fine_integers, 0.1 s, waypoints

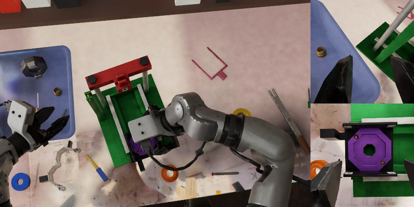R 260 21 70, -13 45 -88, 97 25 -1, 74. L 324 228 116, 63 -62 -46, -55 -78 30, 45. Camera 107 22 899, 27 -3 -96, -9 -100 0
26012,2060,7013,-16645,-21501,-4024,7403,32356,22825,11568,22442,-4935,11779,4455

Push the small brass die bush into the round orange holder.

26088,2141,7431,-16522,-21307,-4020,7572,34352,24209,9945,24728,-3696,10412,4338
